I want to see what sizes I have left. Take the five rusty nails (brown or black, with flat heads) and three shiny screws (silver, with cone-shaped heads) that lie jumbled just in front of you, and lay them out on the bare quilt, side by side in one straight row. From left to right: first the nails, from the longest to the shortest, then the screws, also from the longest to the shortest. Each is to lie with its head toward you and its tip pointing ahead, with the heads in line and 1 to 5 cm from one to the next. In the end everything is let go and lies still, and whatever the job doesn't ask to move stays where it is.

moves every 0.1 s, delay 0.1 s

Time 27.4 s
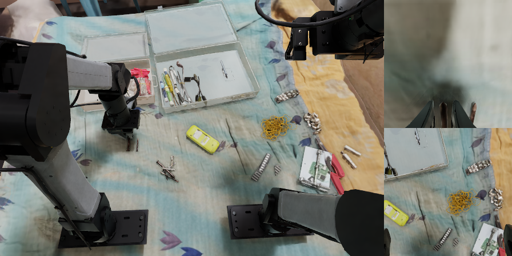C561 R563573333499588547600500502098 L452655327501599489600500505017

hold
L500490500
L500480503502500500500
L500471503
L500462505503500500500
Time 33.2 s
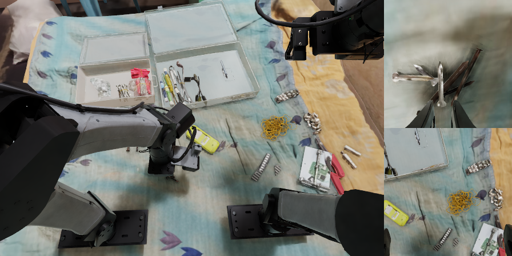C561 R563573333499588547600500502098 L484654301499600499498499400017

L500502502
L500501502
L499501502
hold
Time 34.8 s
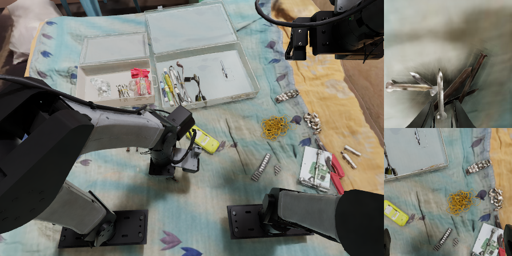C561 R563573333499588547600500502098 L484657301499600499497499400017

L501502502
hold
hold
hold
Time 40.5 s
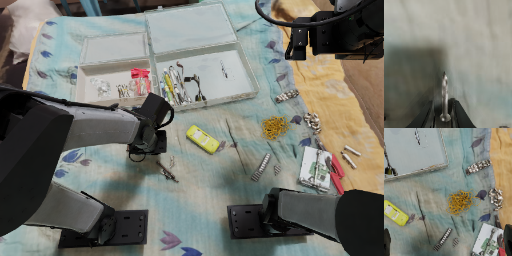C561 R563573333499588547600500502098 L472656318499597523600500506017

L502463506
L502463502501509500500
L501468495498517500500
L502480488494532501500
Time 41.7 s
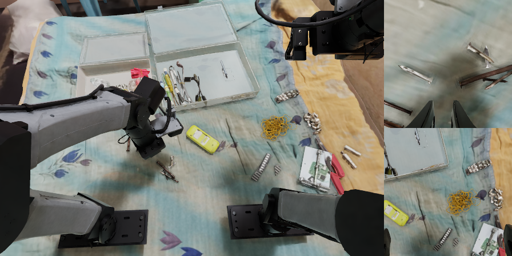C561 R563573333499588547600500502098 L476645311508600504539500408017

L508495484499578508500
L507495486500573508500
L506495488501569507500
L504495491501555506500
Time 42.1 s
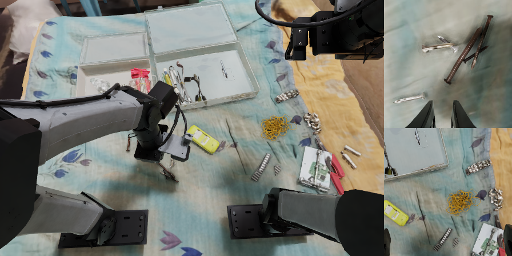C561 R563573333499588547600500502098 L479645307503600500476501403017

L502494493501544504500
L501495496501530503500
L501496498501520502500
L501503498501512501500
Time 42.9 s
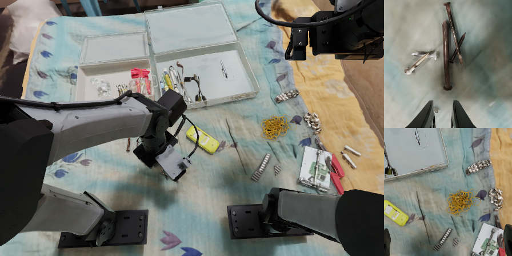C561 R563573333499588547600500502098 L480648306498600501433500425017

L502506497499500498500
L502503497
L501502496
L501501495
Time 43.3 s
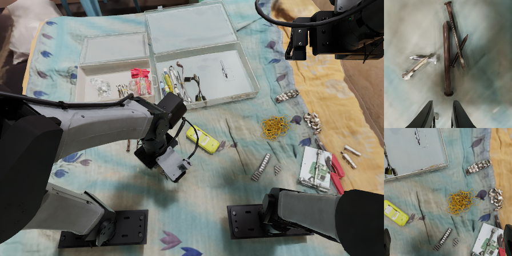C561 R563573333499588547600500502098 L480650306499600502433501426017

L501501495497500499500
L501501495497500499500
L501501495497500499500
L501500495
L501500495
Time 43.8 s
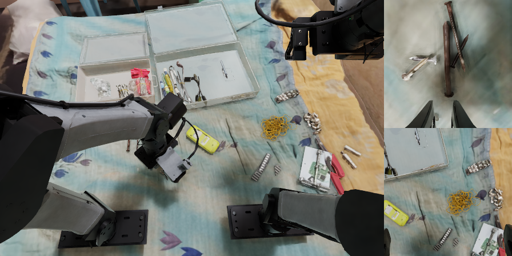C561 R563573333499588547600500502098 L480650306499600502433501426017

L501500495
L502500495
L502500495
L502500495
L501500495
L502504495497497498500
L503508495497494498500
L502511495497495498500
L502512496498496498500
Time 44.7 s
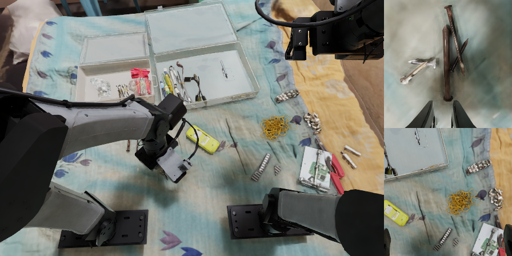C561 R563573333499588547600500502098 L480652305499600500435500424017

L501509498499498499500
L500507500500500500500
L501504500
L500502500
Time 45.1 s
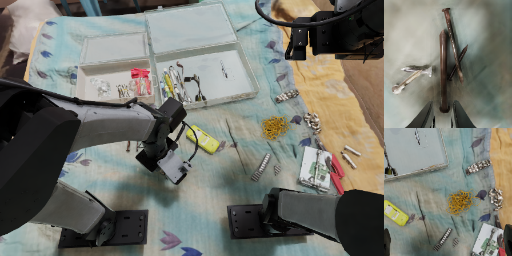C561 R563573333499588547600500502098 L480655305500600500436500423017

hold
hold
hold
L499501498
L499501498
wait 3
L500503500
L500505501
L500508501
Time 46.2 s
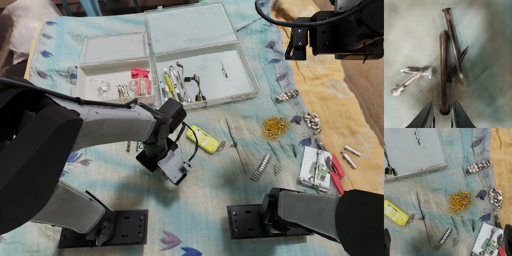C561 R563573333499588547600500502098 L480656304499600499436499423017

L500509501
L501507501
L501505501
L501502502
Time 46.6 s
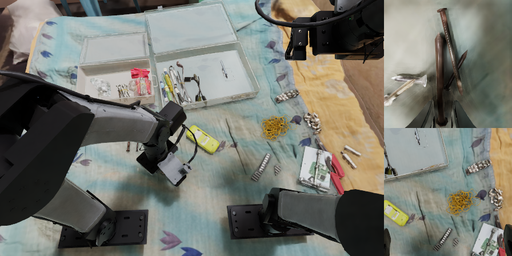C561 R563573333499588547600500502098 L480658304499600499436499423017

hold
hold
hold
hold
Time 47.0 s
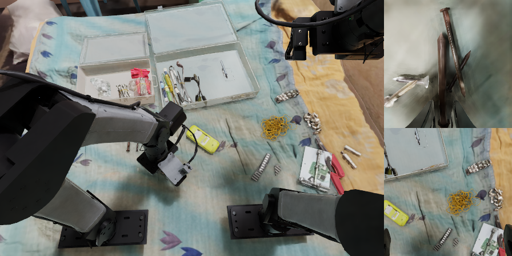C561 R563573333499588547600500502098 L480658304500600500436499423017

hold
L500501500500500500482
L500500500500500500482
L500500500500500500495
L500500500500500500495
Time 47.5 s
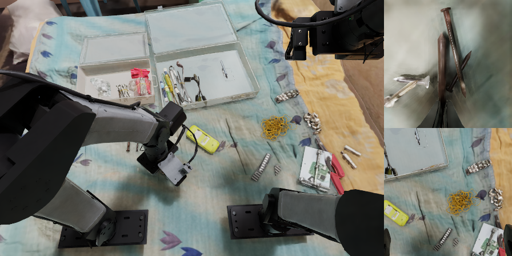C561 R563573333499588547600500502098 L480659304500600500436499423006

L500500500500500500495
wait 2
L501491501501500500495
L502483503502500499495
L501473502
L501465503501500499495
L497464503500491499495
L491467501498483499495
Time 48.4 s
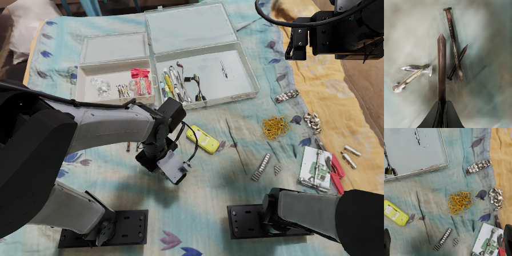C561 R563573333499588547600500502098 L480652305501600501436501423006

L479472501496467498495
L473473504496456497495
L469479510497444496495
L468484513499437494495
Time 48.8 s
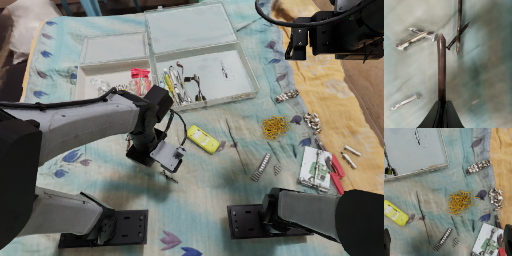C561 R563573333499588547600500502098 L472646307501600498470499405006

L467489515500432494495
L467491515501431493495
L467492515502430494495
L466493516504430494495
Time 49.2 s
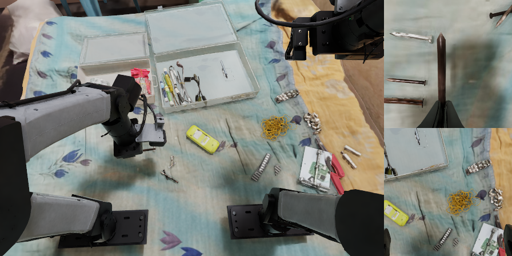C561 R563573333499588547600500502098 L459645311505600500538498407006

L463494517506429496495
L460494518507428498495
L462494519508432499495
L464494520508436500495
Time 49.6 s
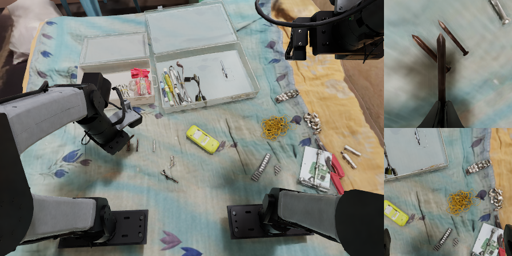C561 R563573333499588547600500502098 L447645314505600505589498454006

L470499518508448501495
L475504517507458501495
L483512514506471502495
L487519510504480502495
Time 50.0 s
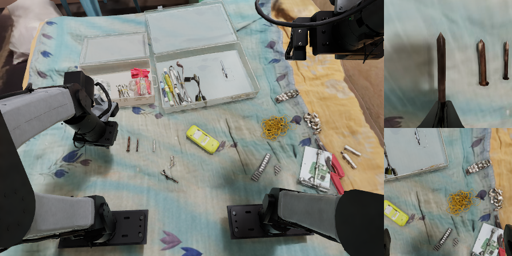C561 R563573333499588547600500502098 L440646317501599510600499497006

L491519507504488502495
L492515508504493502495
L495509510505497502495
L497505510504499501495
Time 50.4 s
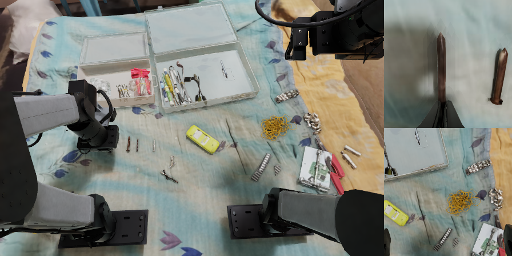C561 R563573333499588547600500502098 L440653316501600509600499504006

L497502509504499501495
L497499507503499502495
L497498506503499502495
L497498505503499501495
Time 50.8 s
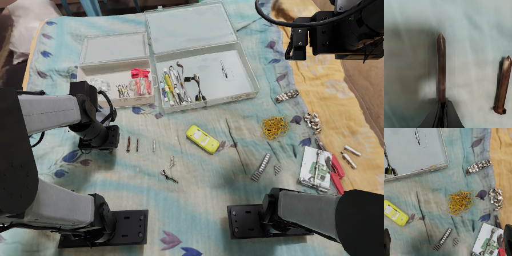C561 R563573333499588547600500502098 L440654317501599511600499504006

L497498505503499501495
L497498505
L497498505
L497498505
L497498505
L497498505
L498498504
L498498503
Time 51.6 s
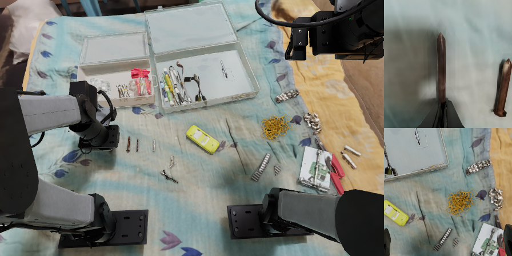C561 R563573333499588547600500502098 L439654318501599512600499505006

L498498502
L498498501
L498498501
L499498501
L499498501
L499498501
L499498501
L499498501
L499498501
L499498501
L499498501500500501514
L499499501500500501512
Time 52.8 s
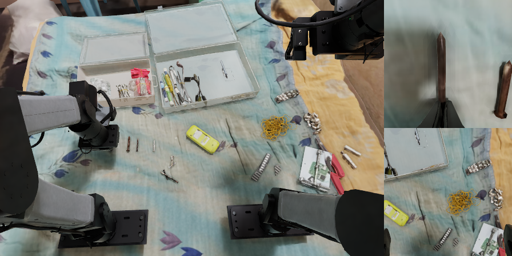C561 R563573333499588547600500502098 L439654318500599512600499505007

L499499501500500501509
hold
hold
hold
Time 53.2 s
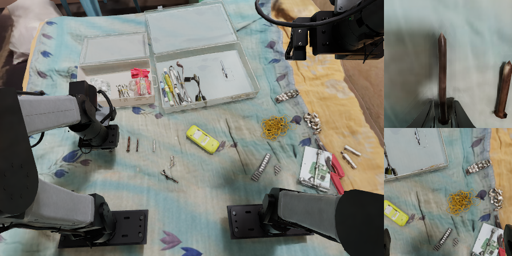C561 R563573333499588547600500502098 L439653318500599512600499505017

L499490503501500501500
L499481504
L500472503
L500467502
L509470494498494500500
L517474485495489500500
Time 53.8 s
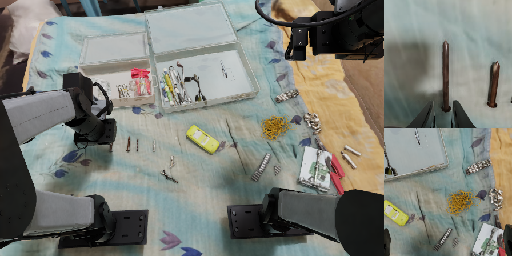C561 R563573333499588547600500502098 L438645320499599516600500507017

L533485475492479499500
L545492469492471499500
L556497464492461498500
L561500459492452498500
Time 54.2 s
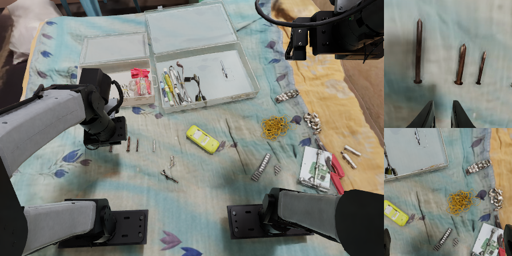C561 R563573333499588547600500502098 L453640314498599512597500523017

L564502455490446496500
L565502455490442495500
L560502458491443495500
L558501461491444496500
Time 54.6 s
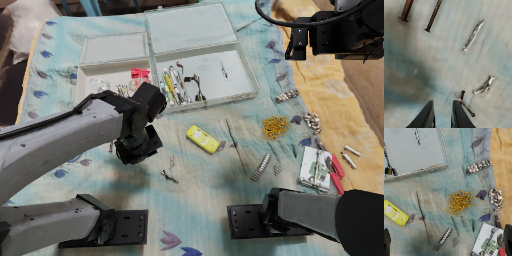C561 R563573333499588547600500502098 L475641302499600505580497560017

L547500472493452496500
L536499481494460497500
L522509488496471498500
L515520494497480499500
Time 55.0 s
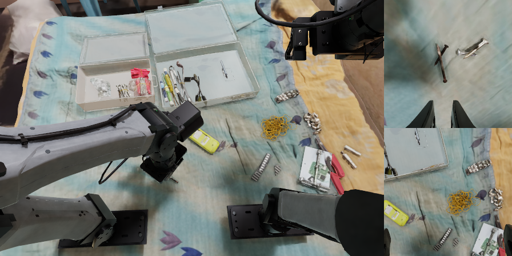C561 R563573333499588547600500502098 L489641295502600502552498585017

L508526495497488500500
L502529495497493501500
L499524494497497502500
L500519495497499501500
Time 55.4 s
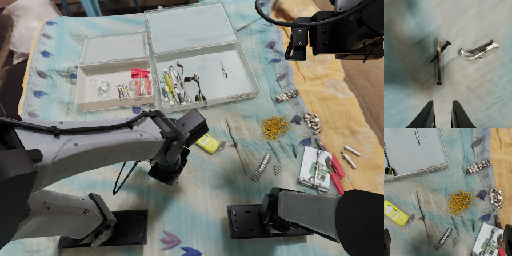C561 R563573333499588547600500502098 L490648294502600501543498590017

L499514496498501502500
L496512497498502503500
L495509496498502503500
L494507495497502504500
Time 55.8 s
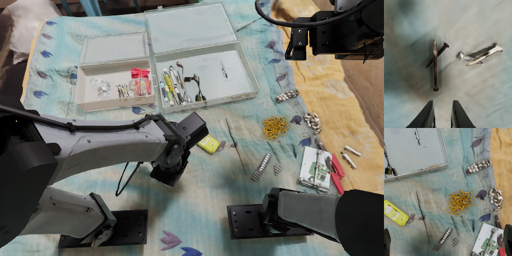C561 R563573333499588547600500502098 L491651295503600502543497590017

L493506494497501504500
L493506494497502504500
L494505494497502504500
L494506494497502504500
L493505493497502504500
L493505494497502504500
L493506493497502504500
L493505493497502504500
L493505493497502504500
L493505494497501504500
L493505494497501504500
L490511491496505506500
L487516487496509509500
L487520488496509509500
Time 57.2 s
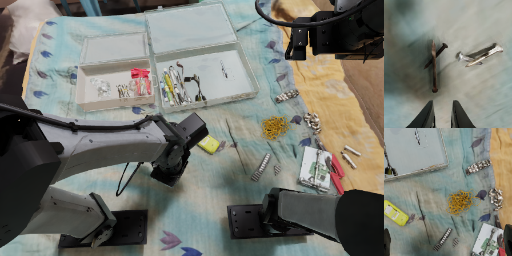C561 R563573333499588547600500502098 L490652295502600501545498589017

L489519491497507507500
L492516494497504505500
L494513494497501503500
L494510494497501503500
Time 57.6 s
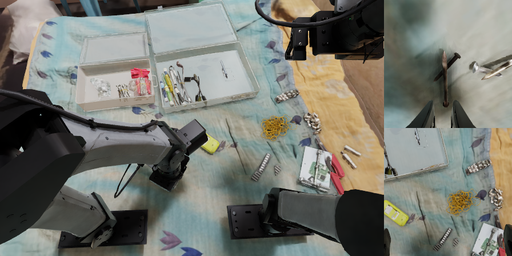C561 R563573333499588547600500502098 L489656293500600500548500588017

L494507494497501503500
L494506493497501504500
L494505493497501504500
L493505493496501504500
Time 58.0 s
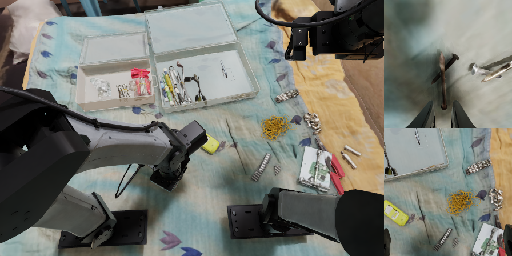C561 R563573333499588547600500502098 L489657293500600500548500588017

L493505493496501504500
L493505493496501504500
L493505492496502504500
L493505493497501504500
L493505493497501504500
L493505493496501504500
L493505493496501504500
L493505492496501504500
L495507491496501503500
L496510491495501502500
L495513491495500502500
L495514491495500503500
L494513492496501504500
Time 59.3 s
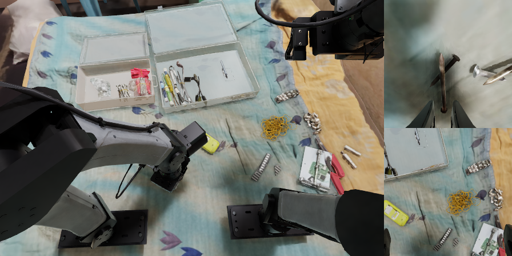C561 R563573333499588547600500502098 L490659293500600499548500588017

L493511493497501504500
L492508493497500504500
L492506493497500504500
L493505493497501504500
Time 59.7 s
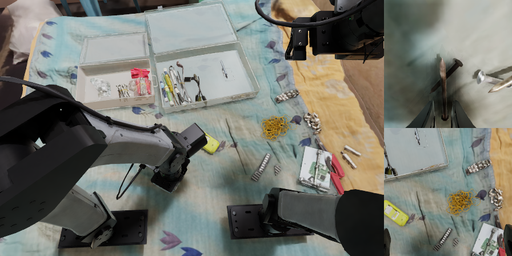C561 R563573333499588547600500502098 L490660293500600499548500588017

L493505493497501504500
L492505493497501504500
L492505493497500504500
L492505493497500504500
L492505493496501504500
L492505493496501504500
L492505492496501504500
L492505492496501504500
L492505492496501504500
L492505492496501504500
L492505492496501504483
L493504493497501504483
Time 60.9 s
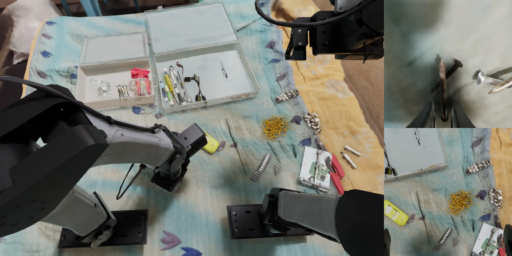C561 R563573333499588547600500502098 L490661293500600499548501588004

L493503493497501504496
L493503493497501504500
L493503494497500504500
L493503494497500504500
L493503494497500504498
L493503493497501504498
L495495495498501503498
L496486497498501502498
L495477497498500503498
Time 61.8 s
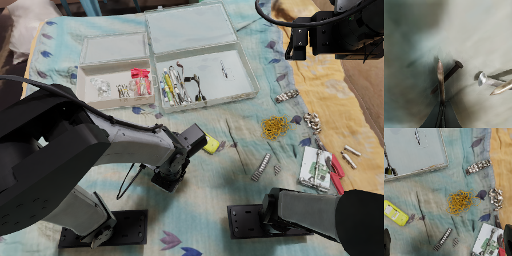C561 R563573333499588547600500502098 L489661292499600498548503588003

L498468498
L492465504500506500498
L482468506499511500498
L467468513497521500498
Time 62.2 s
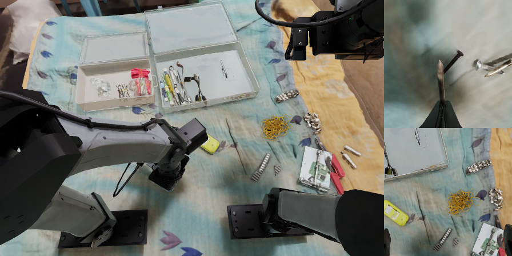C561 R563573333499588547600500502098 L487652293499600498550503587003

L459467518496529498498
L453474528497539496498
L449483532498548495498
L446491534498553495498
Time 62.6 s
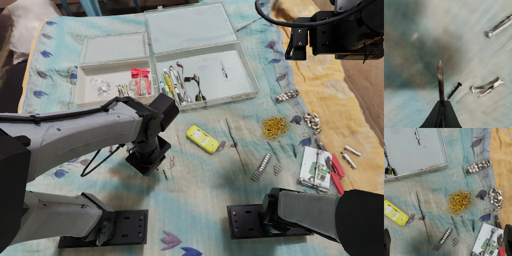C561 R563573333499588547600500502098 L471646302500600495568504574003

L447493536498557495498
L449495537498556496498
L450495536499554498498
L460500530500546499498
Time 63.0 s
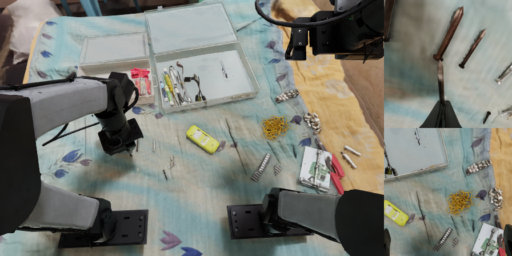C561 R563573333499588547600500502098 L453645313502600490592502538003

L469505524501538500498
L481512516501528500498
L488517515502519500498
L493517514504512500498
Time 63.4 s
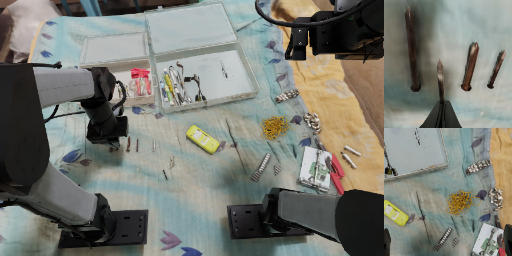C561 R563573333499588547600500502098 L446649316500599487600501510003

L495516512504507500498
L498512509504503500498
L500509506503501499498
L501505506
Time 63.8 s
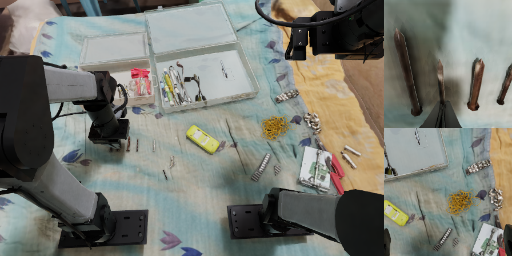C561 R563573333499588547600500502098 L446654318500599488600501505003

L501502505
L500501505
L500501504
L500501504
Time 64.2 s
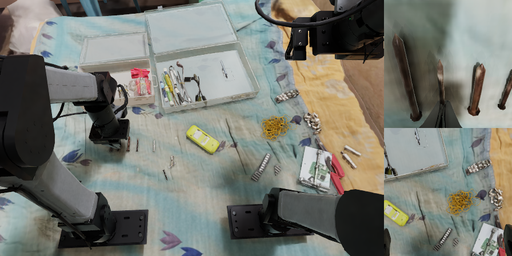C561 R563573333499588547600500502098 L445654318500599489600501505003

L500501504
L500501504
L500501504
L500501503
L500501503
L500500502
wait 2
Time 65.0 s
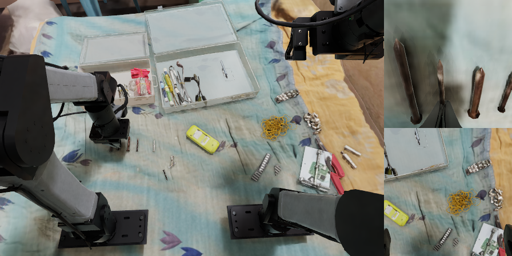C561 R563573333499588547600500502098 L445654319500599490600501505003

hold
L500500501501500500514
L500500501500500500513
L500500501500500500510
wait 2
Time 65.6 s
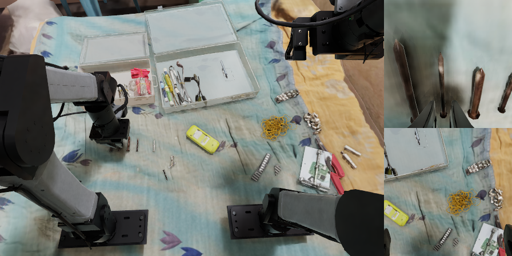C561 R563573333499588547600500502098 L445654319500599490600501505015

hold
L500490503501500500500
L500481504502500500500
L500472504
L500464503
L503463500502508500500
